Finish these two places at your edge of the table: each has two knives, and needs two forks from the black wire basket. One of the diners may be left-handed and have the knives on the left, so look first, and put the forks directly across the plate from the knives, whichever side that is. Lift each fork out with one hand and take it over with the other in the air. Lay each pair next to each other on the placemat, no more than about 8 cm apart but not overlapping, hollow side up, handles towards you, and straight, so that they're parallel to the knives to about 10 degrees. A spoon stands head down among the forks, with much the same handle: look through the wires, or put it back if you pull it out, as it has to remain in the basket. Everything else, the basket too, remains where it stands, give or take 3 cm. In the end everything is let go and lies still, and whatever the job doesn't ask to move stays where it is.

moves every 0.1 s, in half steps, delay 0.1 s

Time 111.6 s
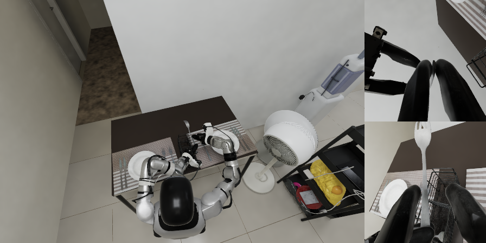C551 R513698386432547556574547549028e557690324 L516706375550522584450587507002e462669327

R502488504500502500500 L497498512508500505498
R498486504 L497498512508498505498
R498484504 L497498512507498507498
R496482504 L497498510507498507498
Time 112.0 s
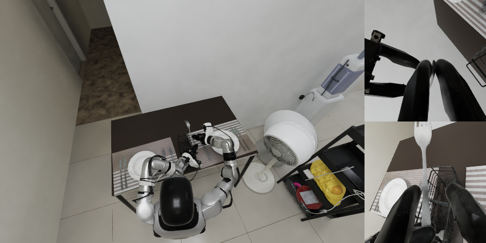C551 R514698386433549556574547547028e556690325 L516707375550523583447584508002e463668327

R496482502 L495498512507498507498
R496484502 L497498512507498507498
R496488502 L497496512508498505498
R498492502 L497494512508498505498
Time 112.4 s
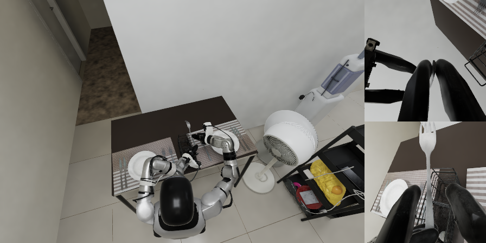C551 R513697386433548556574547548028e556690326 L516708375549525583443582509002e464668327

R498496502 L497496512508498505498
L497494512508498505498
L495492514506498503498
L495490514506498501498
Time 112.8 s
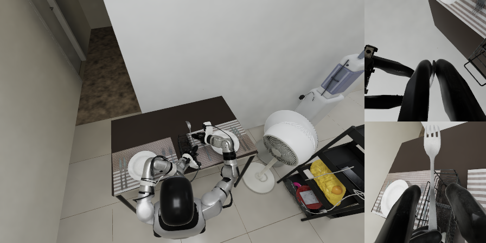C551 R513696386432547556574547548028e555690326 L516709375549526583441580510002e465668327

L497492512506498501498
L495490514506496501498
L495488514506496501498
L497492510
